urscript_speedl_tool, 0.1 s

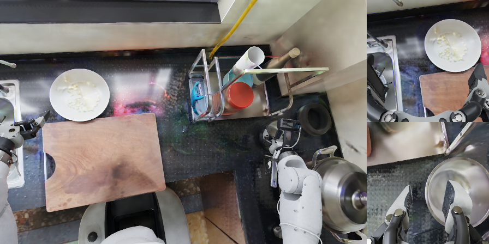R 525 725 107, 15 69 71, 99 -12 -10, 46. L -304 626 130, 0 56 83, 100 -1 1, 121. Camera 847, 22 96 18, 98 -22 0

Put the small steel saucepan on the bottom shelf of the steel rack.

speedl(in_tool([-0.014, 0.005, 0.018, 0.00, 0.00, 0.00]), a=5) # right
rq_move(161) # right
speedl(in_tool([0.000, 0.000, 0.000, 0.00, 0.00, 0.00]), a=5) # left
rq_move(0) # left
